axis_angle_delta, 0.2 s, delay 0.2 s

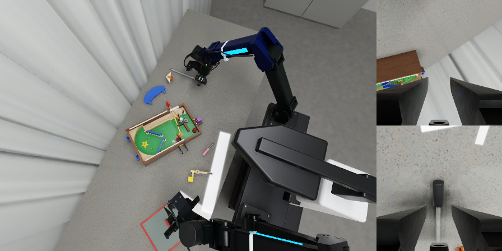R 441 -340 45, 15 -1 -99, 2 100 -1, 38. L 326 313 218, 77 0 -64, 36 82 44, 30. Camera 303 190 962, 11 -26 -96, -92 -39 0

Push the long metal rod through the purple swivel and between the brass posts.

right position: 0.4 0.0 -1.5; rotation: -0.13 -0.99 0.08 0.2; gripper: 3.7
left position: 0.0 0.0 0.0; rotation: -0.38 0.20 -0.90 0.1; gripper: 3.0
